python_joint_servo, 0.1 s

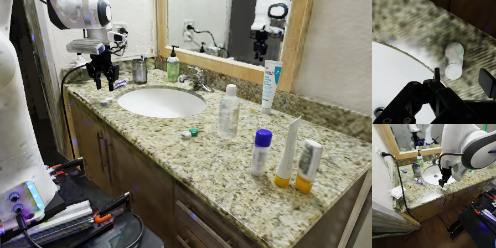R joints -9 15 45 -131 -17 138 28, 416 302 62, 0 -2 -100, -34 94 -2, 55. Camera -92 -580 377, 67 60 -43, 67 -74 2
arm.servo_j([-0.164, 0.254, 0.788, -2.293, -0.297, 2.416, 0.481])
arm.gripper.move(0.055)

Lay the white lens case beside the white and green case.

arm.servo_j([-0.193, 0.215, 0.812, -2.314, -0.239, 2.424, 0.418])
